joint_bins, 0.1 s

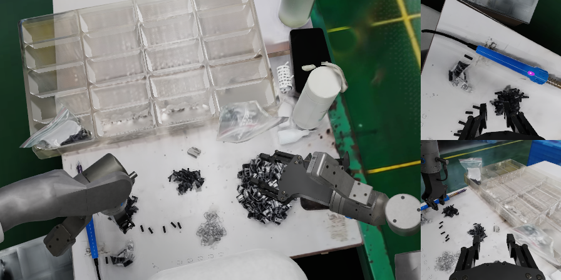R joints -35 11 15 -125 0 10 62, 301 -117 184, 54 77 -32, 82 -56 4, 41. L joints -82 43 115 -109 76 -68 -25, 283 173 50, -10 8 -99, 87 50 -5, 25. Camera 105 17 1117, 28 -5 -96, -19 -98 0

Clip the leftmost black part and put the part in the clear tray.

126 133 116 132 125 121 125 119 121 125 140 121 161 139 153 87
